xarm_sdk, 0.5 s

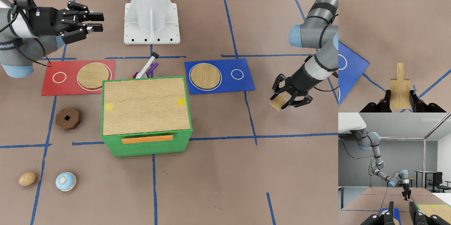R 355 -142 355, 2 100 0, 100 -2 0, 36. L 491 475 91, 10 -18 -98, 77 64 -4, 43. Camera 844 2 810, -41 7 -91, 6 100 4
right.set_servo_cartesian([355.5, -141.8, 354.9, 124.3, -89.7, 144.8])
right.set_gripper_position(346)
left.set_servo_cartesian([490.6, 475.0, 91.0, -177.9, 11.7, 130.3])
left.set_gripper_position(419)

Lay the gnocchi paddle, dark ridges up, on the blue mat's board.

right.set_servo_cartesian([354.1, -19.9, 366.2, 107.3, -89.7, 161.9])
right.set_gripper_position(350)
left.set_servo_cartesian([434.3, 308.4, 181.0, -147.7, 14.7, 178.0])
left.set_gripper_position(29)
